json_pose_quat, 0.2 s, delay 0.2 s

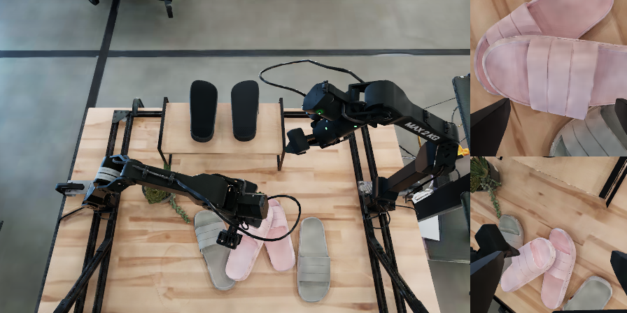R 57 -151 342, 5 45 -89, 42 -82 -39, 79. L -92 -11 160, -3 -31 -95, -93 35 -8, 79. Camera -303 15 1047, 43 0 -90, 0 -100 0
{"right": {"position": [0.057, -0.151, 0.342], "rotation": [0.223, -0.950, -0.204, -0.076], "gripper": 0.079}, "left": {"position": [-0.092, -0.011, 0.160], "rotation": [0.104, 0.557, -0.815, 0.122], "gripper": 0.079}}

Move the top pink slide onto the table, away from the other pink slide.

{"right": {"position": [0.056, -0.151, 0.343], "rotation": [0.223, -0.950, -0.205, -0.077], "gripper": 0.080}, "left": {"position": [-0.093, -0.016, 0.147], "rotation": [0.097, 0.556, -0.816, 0.129], "gripper": 0.080}}
